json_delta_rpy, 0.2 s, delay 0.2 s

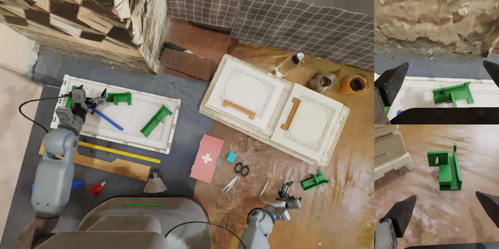R 65 -730 56, 36 -79 -50, -91 -41 -1, 85. L 548 219 253, 82 -10 -57, -14 -99 -3, 101. Camera 303 -199 1137, 9 2 -100, 0 -100 -2

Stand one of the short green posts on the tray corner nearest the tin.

{"right": {"position": {"x": -3.1, "y": -4.6, "z": -2.4}, "rotation": {"roll": 0.2, "pitch": 0.0, "yaw": -1.2}, "grip": 0.83}}
